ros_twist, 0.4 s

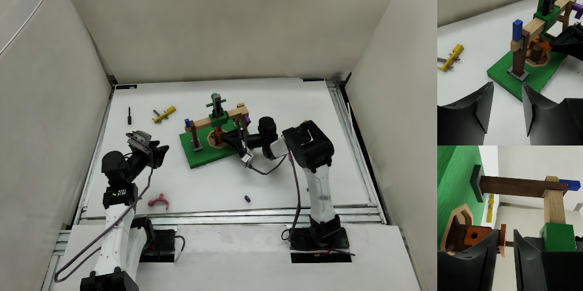R 383 23 95, -10 99 -8, -4 8 100, 18. L 276 241 225, 86 -50 -9, -50 -87 1, 36. Camera -191 23 964, 53 2 -85, -1 -100 -3

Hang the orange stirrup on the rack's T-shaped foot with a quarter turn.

right_twist: {linear: {x: -0.031, y: -0.009, z: 0.002}, angular: {x: 0.02, y: -0.02, z: -0.02}}
right_gripper: {position: 0.018}
left_twist: {linear: {x: 0.066, y: 0.089, z: -0.029}, angular: {x: 0.02, y: 0.04, z: 0.28}}
left_gripper: {position: 0.035}
